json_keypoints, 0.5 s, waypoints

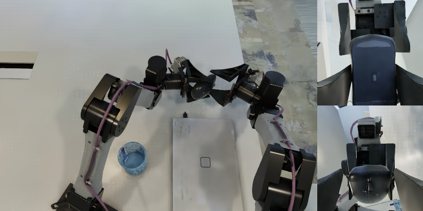R 536 64 132, 27 95 -16, -27 -8 -96, 81. L 499 69 138, 51 -86 -4, 25 11 96, 62. Camera 41 16 807, 42 22 -88, 46 -89 0
{"right": {"points": [504.1, -50.5, 150.7, 549.9, 67.8, 180.1, 522.5, 59.3, 83.1]}, "left": {"points": [438.3, 172.1, 141.8, 509.5, 73.1, 177.1, 488.5, 64.1, 97.9]}}

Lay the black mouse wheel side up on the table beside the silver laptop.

{"right": {"points": [504.3, -50.5, 149.5, 542.0, 65.4, 150.2, 530.6, 61.7, 109.9]}, "left": {"points": [438.8, 172.0, 143.3, 504.9, 71.0, 159.4, 494.4, 66.4, 119.0]}}
